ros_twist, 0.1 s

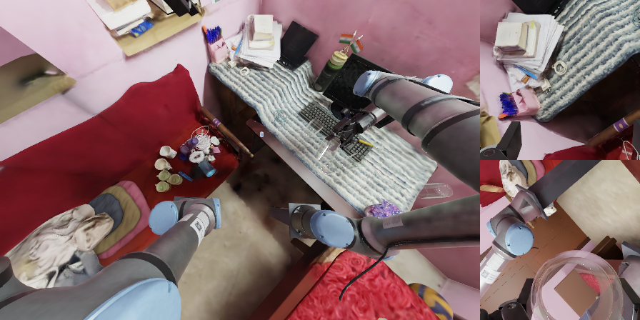R 333 -356 202, -56 74 -37, -33 -61 -72, 67. L 512 151 591, 58 -25 -77, -81 -20 -55, 87. Camera 69 13 754, 30 4 -95, 6 -100 -2

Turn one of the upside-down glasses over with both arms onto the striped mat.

right_twist: {linear: {x: 0.000, y: 0.000, z: 0.000}, angular: {x: 0.00, y: 0.00, z: 0.00}}
right_gripper: {position: 0.027}
left_twist: {linear: {x: 0.038, y: -0.071, z: -0.052}, angular: {x: 0.08, y: -0.07, z: -0.26}}
left_gripper: {position: 0.088}
